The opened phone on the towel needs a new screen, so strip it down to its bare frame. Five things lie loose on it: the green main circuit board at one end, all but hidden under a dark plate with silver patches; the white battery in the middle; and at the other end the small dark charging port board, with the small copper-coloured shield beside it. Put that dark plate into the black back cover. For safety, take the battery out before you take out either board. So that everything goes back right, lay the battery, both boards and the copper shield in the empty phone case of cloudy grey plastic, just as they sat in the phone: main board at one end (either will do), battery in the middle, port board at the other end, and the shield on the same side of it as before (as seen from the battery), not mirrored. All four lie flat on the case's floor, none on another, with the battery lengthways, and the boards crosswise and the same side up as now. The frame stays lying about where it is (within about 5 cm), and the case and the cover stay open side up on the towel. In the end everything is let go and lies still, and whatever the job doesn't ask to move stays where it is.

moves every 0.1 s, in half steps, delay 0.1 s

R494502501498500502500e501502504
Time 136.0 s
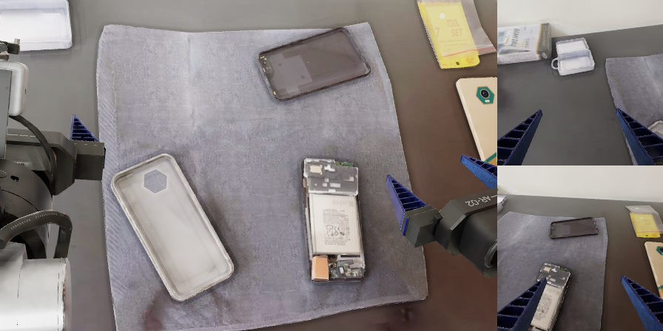C564 R594647315473555579595500533104e628608198 L481652321497558581600501503103e491616200

R477510501492498507500e503508517
R454518502487498512500e505514534
R436526503481498514500e508518551
R422532500476494515500e507520565
R419534497473496513500e506520577
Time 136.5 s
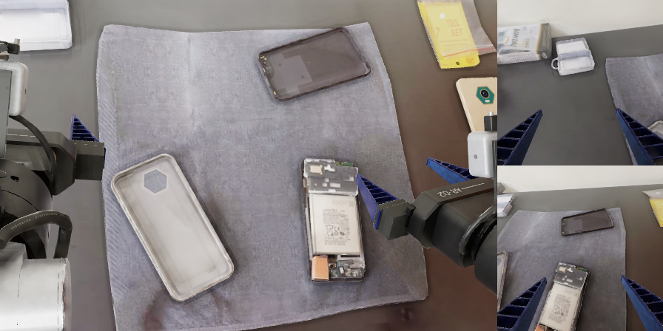C564 R581652315465563570593516533104e629611208 L481652321497558581600501503103e491616200

R422536493467498509500e505518591
R430532493467500503500e503512601
R448530495468504495500e500506604
R464528498472506490500e498498604
R485522505475510482500e496490604
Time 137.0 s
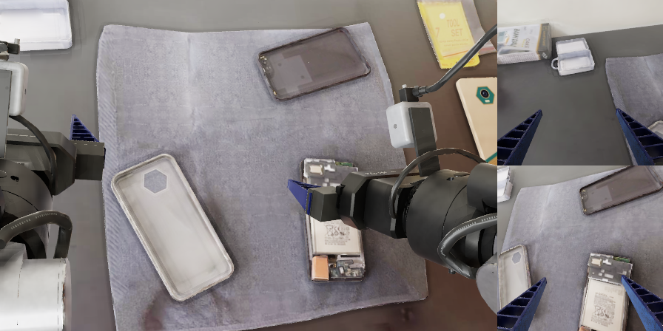C564 R566661313467581549594526521104e629613232 L481652321497558581600501503103e491616200

R504514511480516477500e493482599
R519504518487518477500e493478591
R530498523491520476500e493474580
R533492526495520476500e491474570
R532488523500516480500e492476556
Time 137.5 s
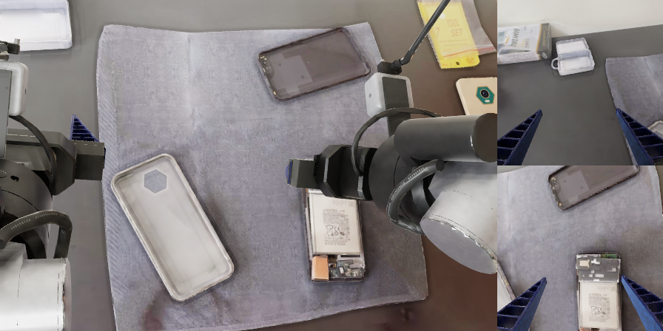C564 R571662317493591541600507500104e628608254 L481652321497558581600501503103e491616200

R528488520501514484500e496480540
R518492512500508490500e497488524
R507496506e498496508
hold
hold
